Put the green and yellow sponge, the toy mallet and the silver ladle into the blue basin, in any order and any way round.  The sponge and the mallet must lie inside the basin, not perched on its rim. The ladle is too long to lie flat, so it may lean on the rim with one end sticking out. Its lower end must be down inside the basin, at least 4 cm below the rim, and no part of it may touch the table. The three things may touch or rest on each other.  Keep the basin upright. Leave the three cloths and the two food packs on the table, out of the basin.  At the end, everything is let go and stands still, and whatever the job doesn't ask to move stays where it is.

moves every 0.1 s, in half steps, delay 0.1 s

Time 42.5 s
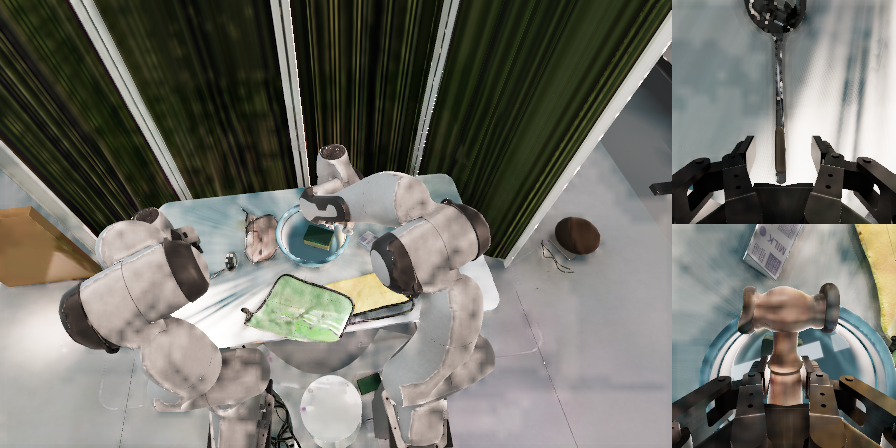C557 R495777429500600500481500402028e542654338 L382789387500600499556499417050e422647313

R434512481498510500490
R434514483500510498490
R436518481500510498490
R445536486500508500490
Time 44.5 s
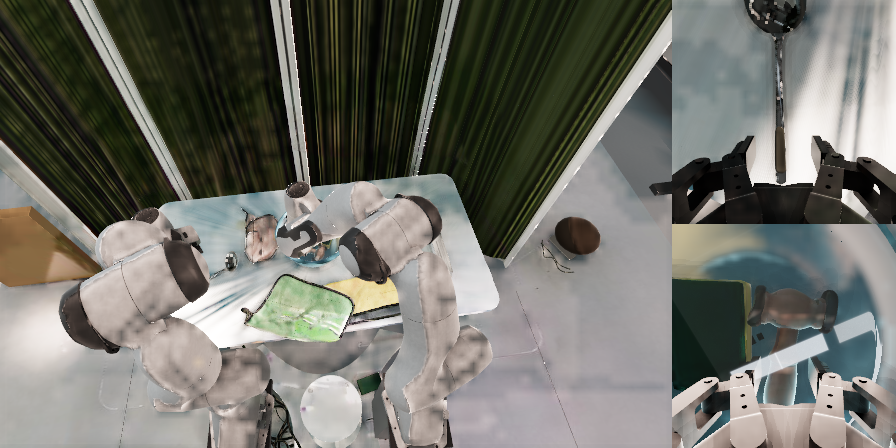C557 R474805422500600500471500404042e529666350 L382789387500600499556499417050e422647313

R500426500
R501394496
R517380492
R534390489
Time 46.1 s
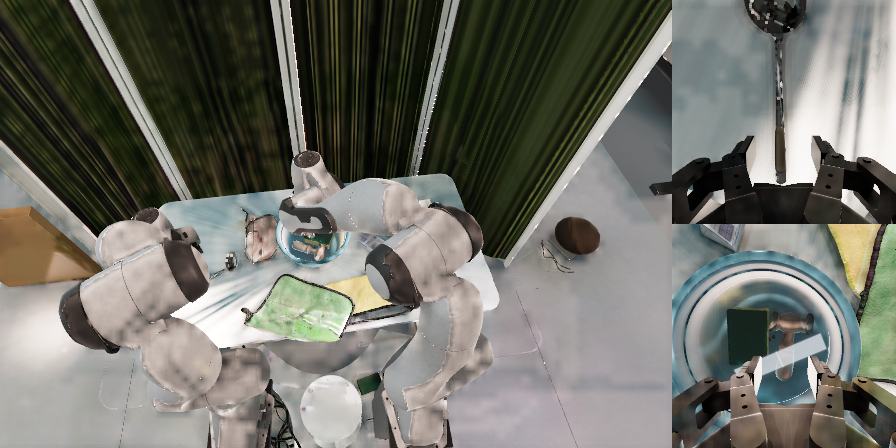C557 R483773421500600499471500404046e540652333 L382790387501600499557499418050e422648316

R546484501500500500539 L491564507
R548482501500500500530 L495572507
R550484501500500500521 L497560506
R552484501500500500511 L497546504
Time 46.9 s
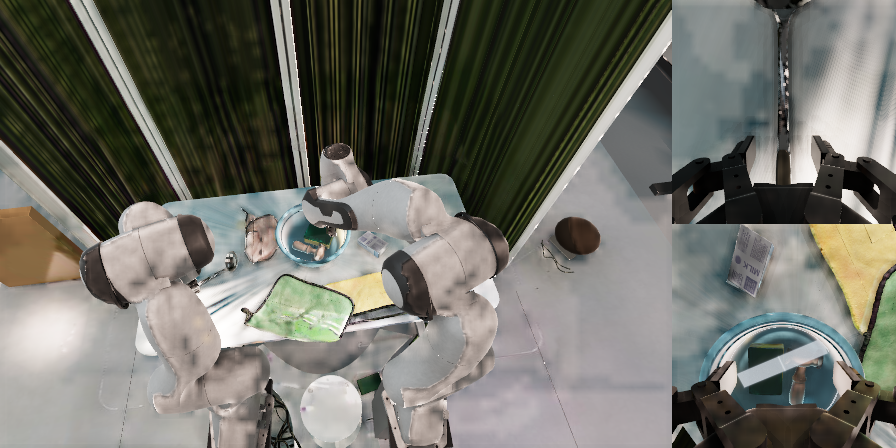C557 R505766422500600500471500404085e547648325 L381810388500600499557499418050e419655334

R552484501 L498506502502498500460
R553482499 L498502500502498500460
R553482499 L500502500500500500460
R553482499 L500502500500500500463
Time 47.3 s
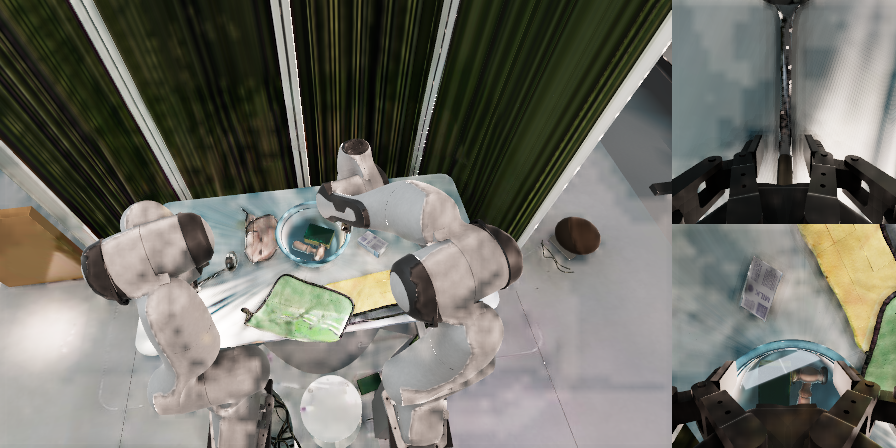C557 R516762422500600500471500404085e551647321 L381811388501600500558499418027e418656336

R552484501 L500500500500500500473
R552484501 L500500498500500500483
R550484501 L500500498500500500488
R550484501 L500500498500500500488
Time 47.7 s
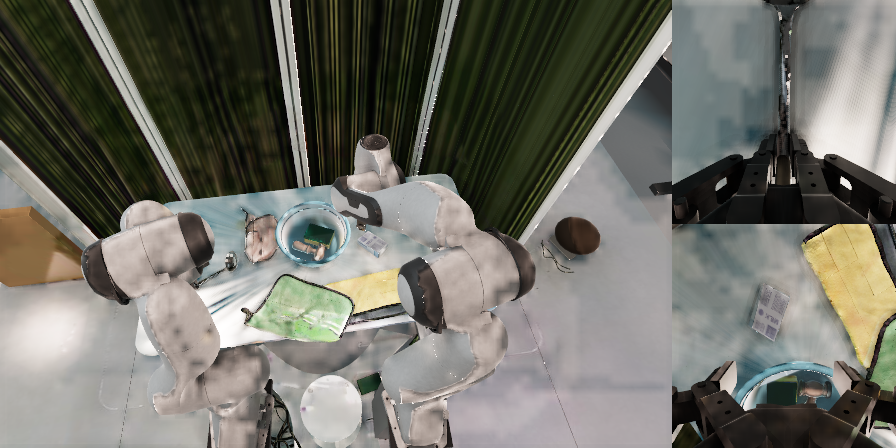C557 R527759422500600500471500404085e553646317 L380811388500600500558499418012e418656335

R553484499 L500486498500500500488
R553482499 L500470498
R544484500 L506444503
R536488501 L511428506
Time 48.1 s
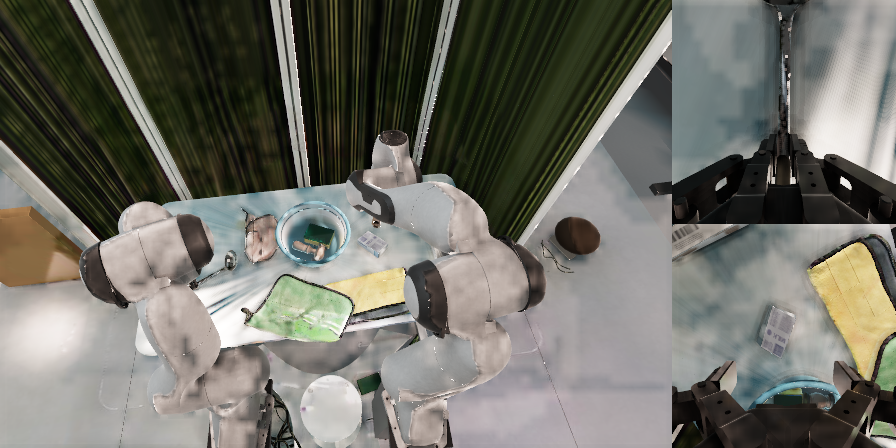C557 R538755423500600500470500404085e556645315 L381806388501600500558500418012e419653330

R532492501 L514424504
R524494501 L508450501
R524490501 L516454504
R526490500 L529450512
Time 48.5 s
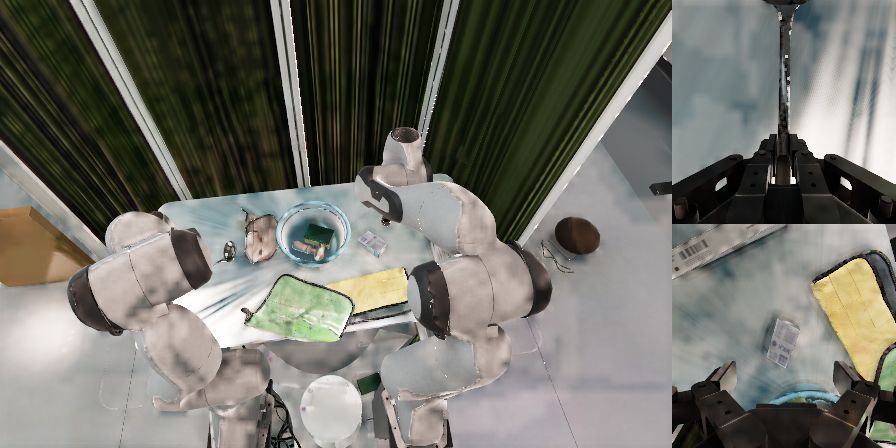C557 R543754423500600500471500404085e557645313 L383794389501600500558499418012e422648318

R534488501 L536436515
R526492502 L523450507
R524492501 L516468504
R528490502 L519474509
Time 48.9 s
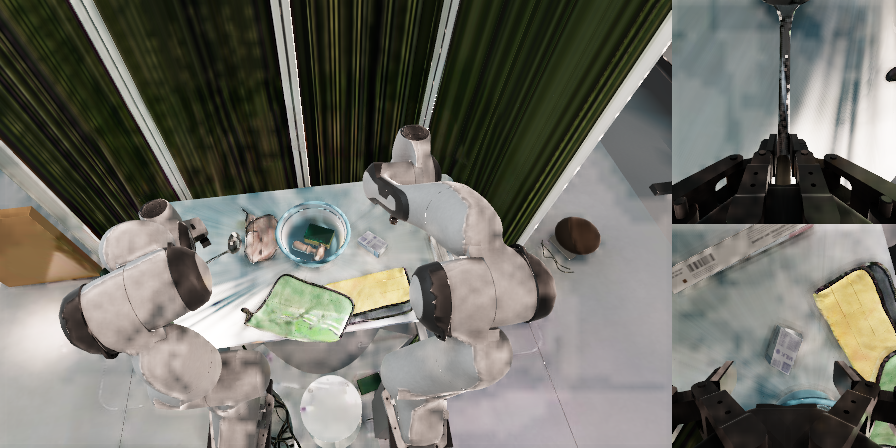C557 R548752423500600500471500404085e558645312 L389784391501600500558499418012e424646309

R536488501 L521470511
R522492499 L511478506
R514496500 L506486503
R514496500 L508488503
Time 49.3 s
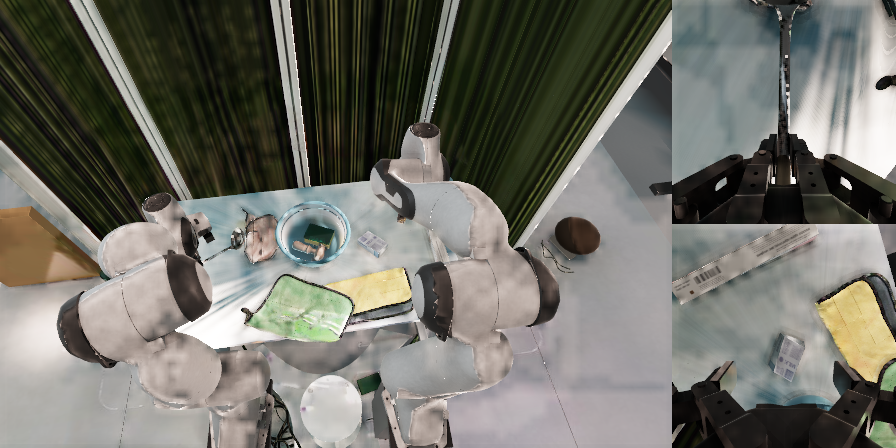C557 R553750423500600500471500404085e558645311 L392780393501600500558499418012e425645306

R518494501 L509484505
R516492500 L508486503
R514494502 L506488503
R516494502 L506488503
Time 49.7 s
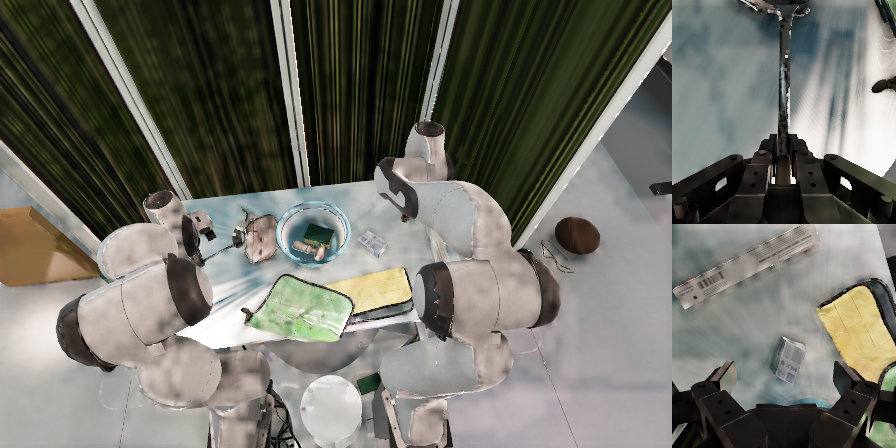C557 R556749423500600500471500404085e559645311 L394778393501600500558499418012e426645305

R516496500 L505488505
R508498499 L502492502
L500496502
hold
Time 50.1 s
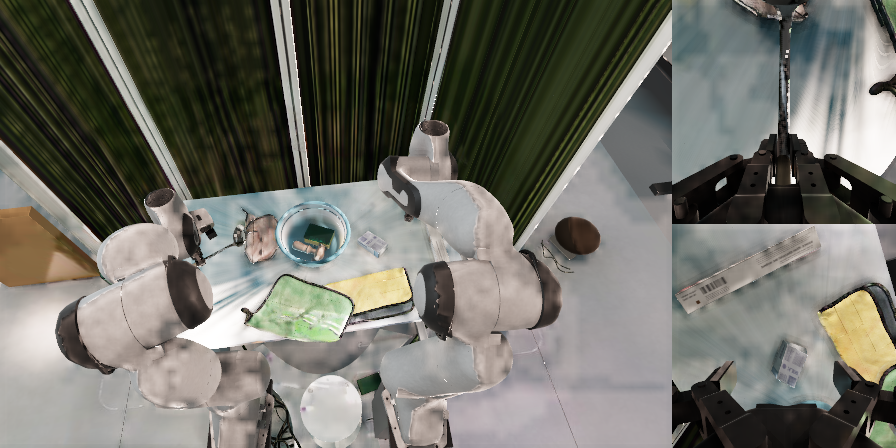C557 R558749423500600500471500404085e559645311 L394777394501600500558499418012e426645304

hold
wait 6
L519494507497500504490
L538490514497500506490
L559484523495500509490
